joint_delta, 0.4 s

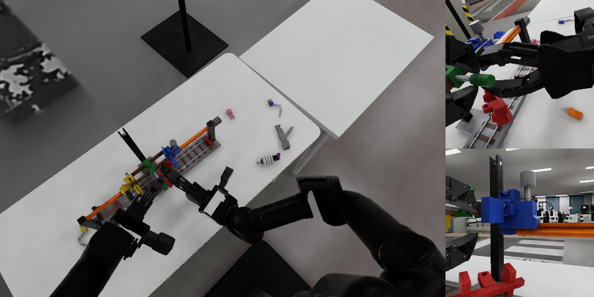R joints 152 -154 -106 -87 -144 -47 27, 598 -52 150, 98 21 0, 0 3 -100, 31. L joints -104 23 -144 -90 -7 -2 10, 559 -9 183, 39 -68 -63, 4 69 -72, 17. Camera 242 6 1053, 28 -27 -92, -69 -72 0

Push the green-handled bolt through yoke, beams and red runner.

R500500500500500500500499 L500500500500500500500483
